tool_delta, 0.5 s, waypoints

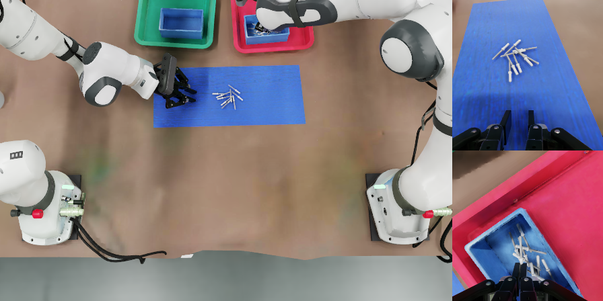R 114 1210 697, -2 100 -3, 47 3 88, 4. L -126 1240 471, 69 72 -7, -11 0 -99, 24. Camera 1257, -1 97 23, 100 1 0

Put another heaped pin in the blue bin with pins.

R504508505496500499496 L498499501500500499501
